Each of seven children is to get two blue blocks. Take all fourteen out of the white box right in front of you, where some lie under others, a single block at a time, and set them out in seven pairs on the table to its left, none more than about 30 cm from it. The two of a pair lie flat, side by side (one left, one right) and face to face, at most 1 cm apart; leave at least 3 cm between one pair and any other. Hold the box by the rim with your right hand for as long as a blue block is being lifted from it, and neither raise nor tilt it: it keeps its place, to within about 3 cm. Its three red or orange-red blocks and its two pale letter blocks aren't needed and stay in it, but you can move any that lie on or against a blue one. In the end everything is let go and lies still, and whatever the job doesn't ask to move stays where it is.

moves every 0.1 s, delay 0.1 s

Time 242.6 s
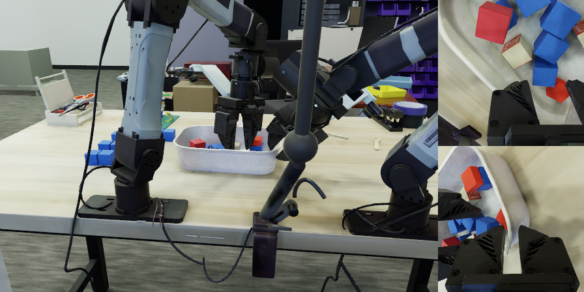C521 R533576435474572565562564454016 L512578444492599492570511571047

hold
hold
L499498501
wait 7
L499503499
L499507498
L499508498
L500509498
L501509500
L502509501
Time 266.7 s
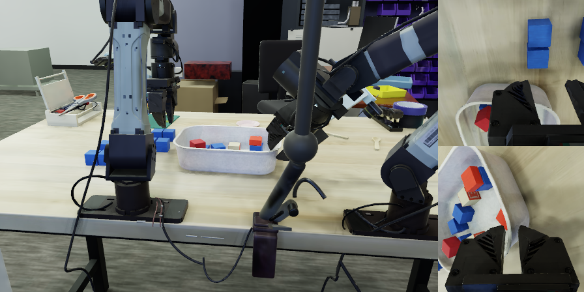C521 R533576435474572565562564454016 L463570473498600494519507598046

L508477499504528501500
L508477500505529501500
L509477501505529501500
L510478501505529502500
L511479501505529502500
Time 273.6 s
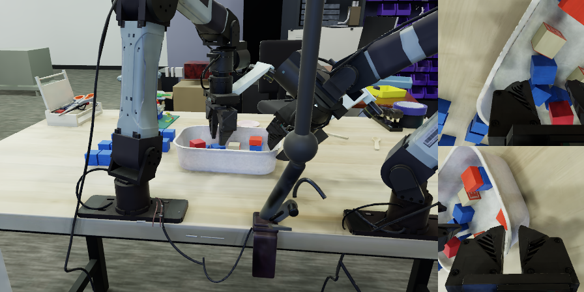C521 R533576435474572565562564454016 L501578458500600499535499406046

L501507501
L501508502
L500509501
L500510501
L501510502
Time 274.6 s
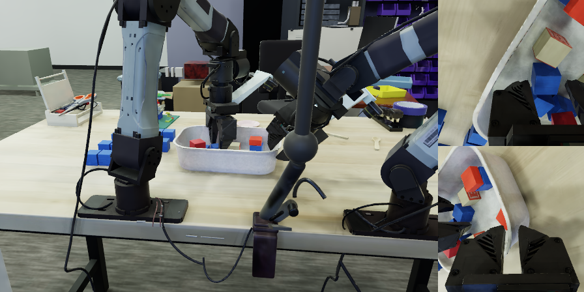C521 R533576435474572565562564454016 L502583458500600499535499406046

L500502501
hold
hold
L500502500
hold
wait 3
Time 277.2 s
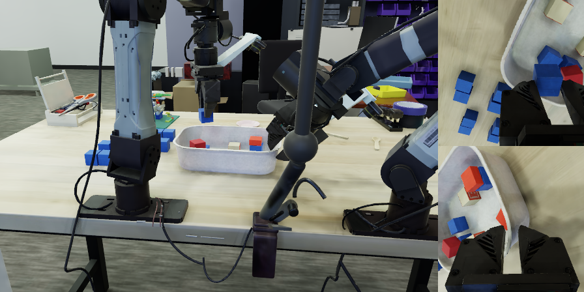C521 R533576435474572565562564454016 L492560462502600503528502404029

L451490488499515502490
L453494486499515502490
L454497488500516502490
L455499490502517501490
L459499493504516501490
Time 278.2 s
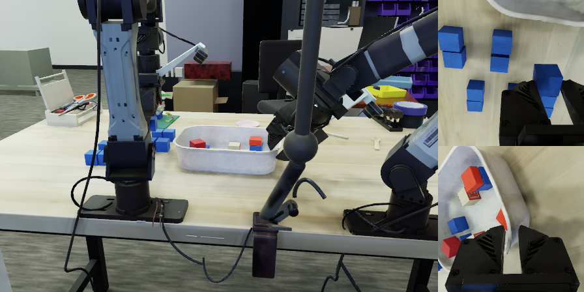C521 R533576435474572565562564454016 L458565455500600499499499400029

L484517499504509502490
L488517502504506501490
L492516504503504501490
L494518502
L495514501
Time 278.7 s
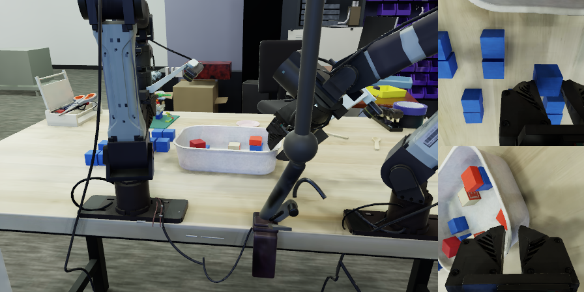C521 R533576435474572565562564454016 L453574453500600500490500400029

L496512502500500501490
L496511501
L497511500
L497510498499499501490
L497509498
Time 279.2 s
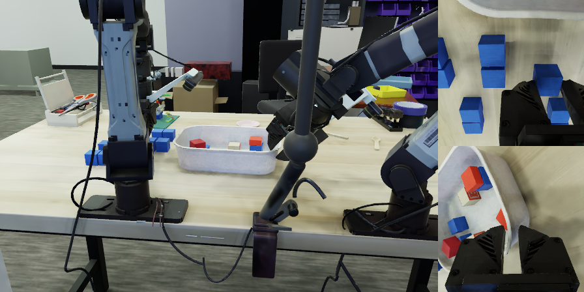C521 R533576435474572565562564454016 L453579454500600500489500401029

L497507498
L497507497
L497506498
L497505498
L497503498
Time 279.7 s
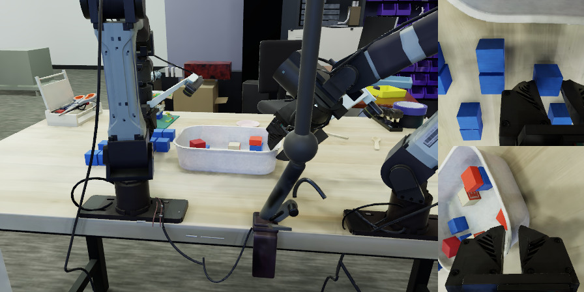C521 R533576435474571565562564454016 L453582454500600499489499401029

L497501497
L497500497
L497500496
L497500496
L497500496
L497500496
L497500496
L497500496
L497500496
L498499497
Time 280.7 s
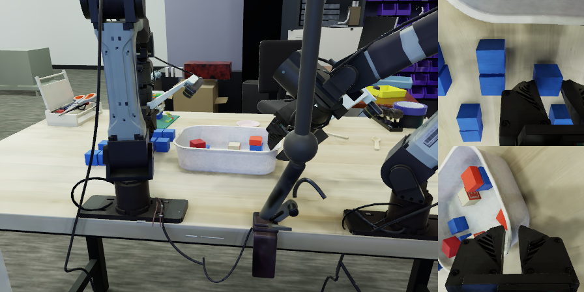C521 R533576435474571565562564454016 L453583454500600500489500401029

L498499498
L499499498
L499499498
L499499498
L499499498
L499499498
L499499498
L500499498
L500499498
L500499499
hold
L500498499499500500525
L500498499499500500525
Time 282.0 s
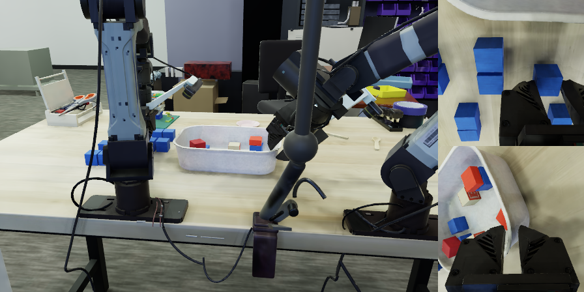C521 R533576435474571565562564454016 L452583454499600499490499401035

L500498499499500500518
hold
hold
hold
L501482504502500500500
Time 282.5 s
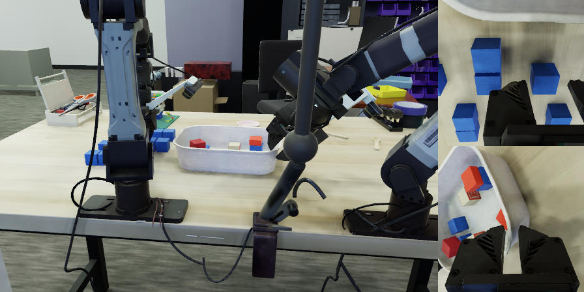C521 R533576435474571565562564454016 L452583453499600498490498401053

L501466507505500500500
L506458509506498500500
L512457506506496500500
L516466501504488499494
L517473499502481498494
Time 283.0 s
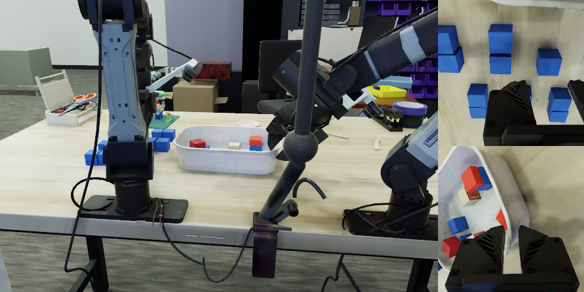C521 R533576435474571565562564454016 L453572456499600503492503400052

L517478501501476498500
L518480504501473498500
L521485507501472498500
L522491507500471499500
L523496507499470499500
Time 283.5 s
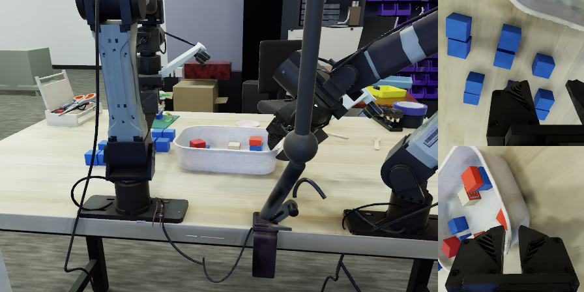C521 R533576435474571565562564454016 L461564457499600504521504402047

L523498507499469500500
L523497508501469500500
L523496509502469501500
L524496508503469501500
L524497508503469501500
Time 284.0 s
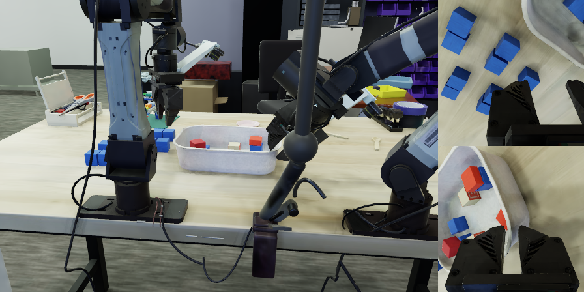C521 R533576435474571565562564454016 L470563459498600502551503414047

L524498506504469501500
L523499506504469501500
L524499505504469502500
L524500505504468502500
L524501504504468502500
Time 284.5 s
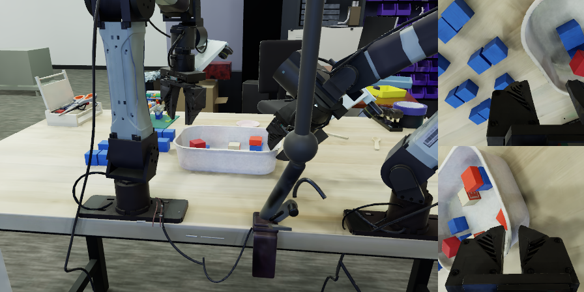C521 R533576435474571565562564454016 L480564459495600502576505435047

L523502502504468502500
L523503501504469502500
L523505500504469502500
L521512499504472502500
L518516499504476503500
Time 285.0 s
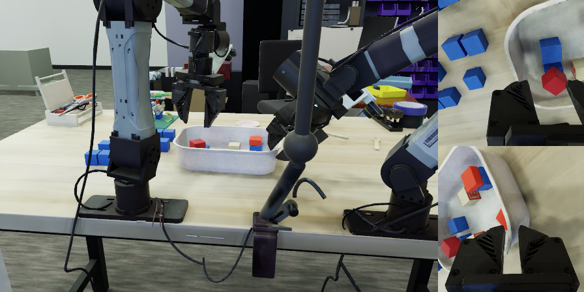C521 R533576435474571565562564454016 L488565456493600501592507461047

L513516501504481502500
L508520502503487502500
L505520504503492502500
L504520506503496501500
L505518506504498501500
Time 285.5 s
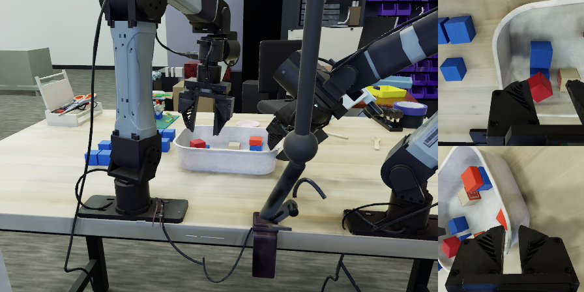C521 R533576435474571565562564454016 L492571455491600499597509478047

L502515507504498501500
L500513508504499501500
L498512509503499501500
L497513509503499501500
L497511508
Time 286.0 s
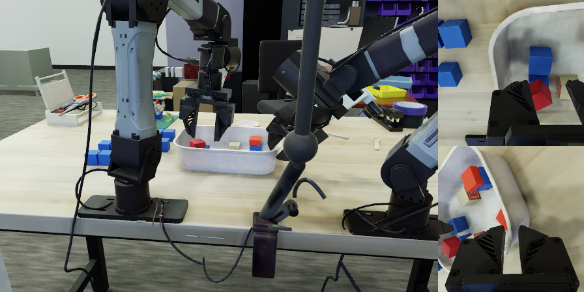C521 R533576435474571565562564454016 L492574455491600500597509479047

L497509507
L498507506
L498506506
L498506505
L498506505
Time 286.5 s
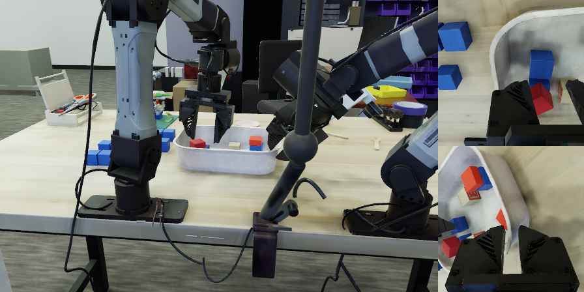C521 R533576435474571565562564454016 L492575456491600501598509480047

L498506505
L498506505
L498506504
L498505504
L499503503
L499501503
L499501502
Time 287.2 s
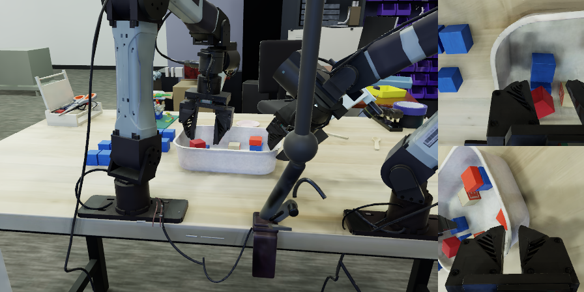C521 R533576435474571565562564454016 L491576456491600501598509480047

L499501502
L499501502
L499501502
L499501501
hold
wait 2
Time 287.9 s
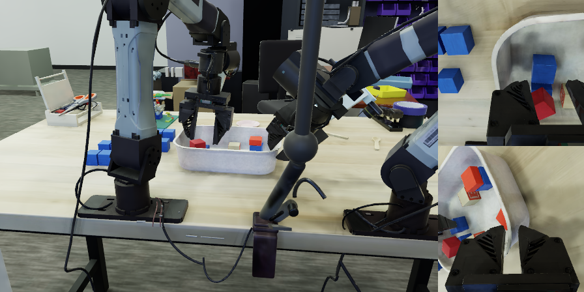C521 R533576435474571565562564454016 L491577457490599502598510480047

hold
L499506500
L498510500500501500500
L498509501
L499508502
L501507503
L501508502
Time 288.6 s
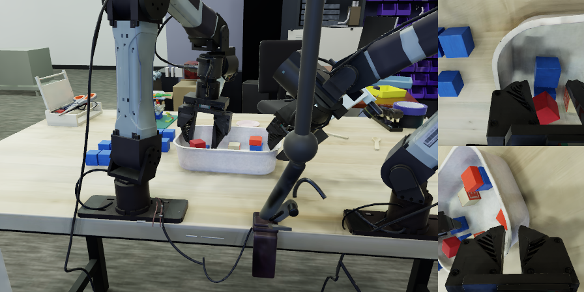C521 R533576435474571565562564454016 L490580456490599502597510480047

L501508502
L501508502
L501507502
L501506502
L501504502
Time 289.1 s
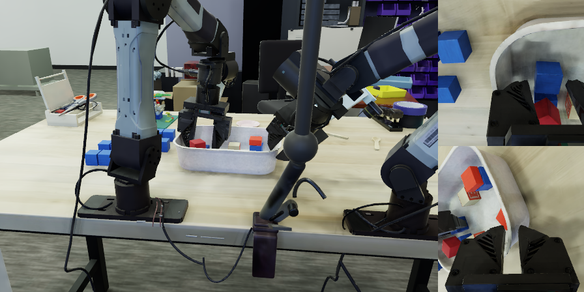C521 R533576435474571565562564454016 L490583456490599502597510480047

L501502502
hold
hold
hold
hold
L500500500500500500470
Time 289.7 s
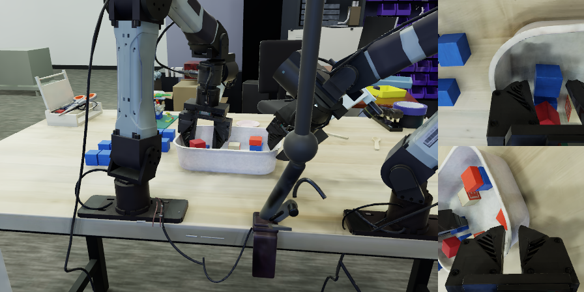C521 R533576435474571565562564454016 L490583457490599503597510480047

L500500500500500500470
L500500500500500500484
L500500500500500500488
L500500500500500500488
L500500500500500500488
L501484502501500499490
L502467504503500498490
L502452503504500498490
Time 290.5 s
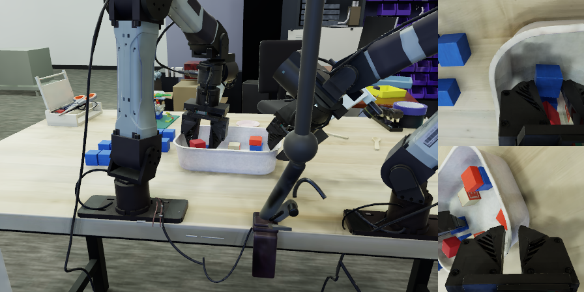C521 R533576435474571565562564454016 L490583457490599502597510480030

L502440503505500497490
L500440498504500498490
L498445493
L494455491500497500490
L492462490499494500490
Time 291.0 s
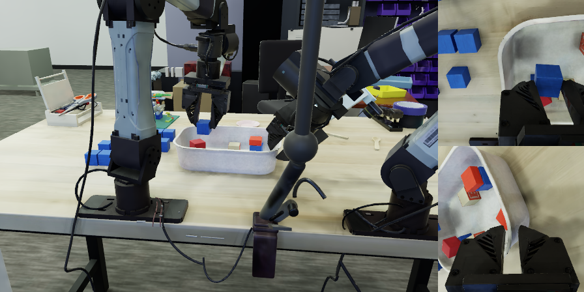C521 R533576435474571565562564454016 L491565459492599507598509480030

L487468491500486499490
L484472493500479499490
L482476494501474498490
L482478495502473498490
L482481494502472498490
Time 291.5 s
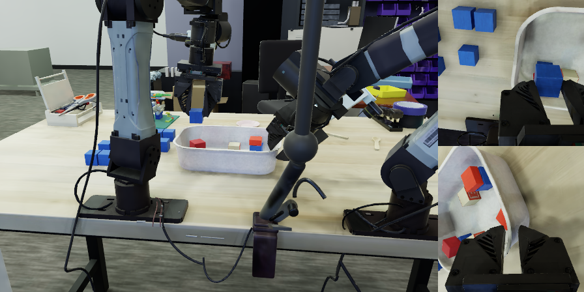C521 R533576435474571565562564454016 L485559458490599502599510501030

L483482494502472497490
L483484493502471497490
L483487492502471497490
L484489490501471497490
L484492488500472497490
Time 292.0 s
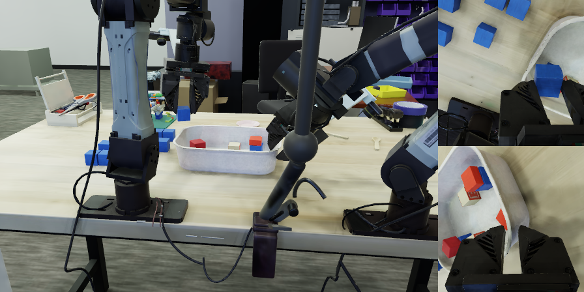C521 R533576435474571565562564454016 L477558458489599500594511531030

L485494487500472497490
L486495486500472497490
L488495487500471497490
L488494489501471497490
L489496491502471497490
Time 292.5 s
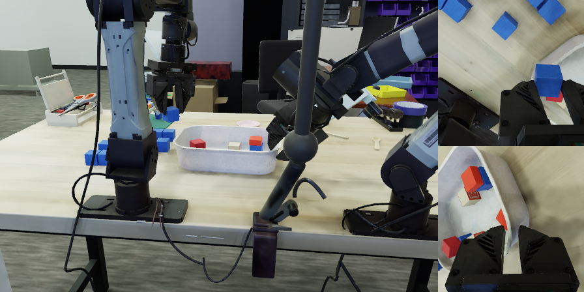C521 R533576435474571565562564454016 L469558457490599496579510561030

L489497493503471496490
L491499494504471496490
L492500495504471496490
L494502495504472497490
L495504496504472497490
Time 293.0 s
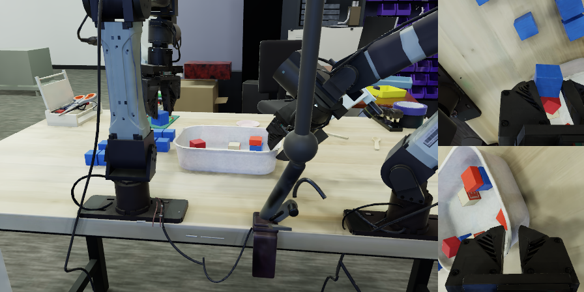C521 R533576435474571565562564454016 L462561455492600494551509586030

L498506497504471497490
L500507498504471497490
L503509499504471497490
L505511500504471496490
L506518501503478497490
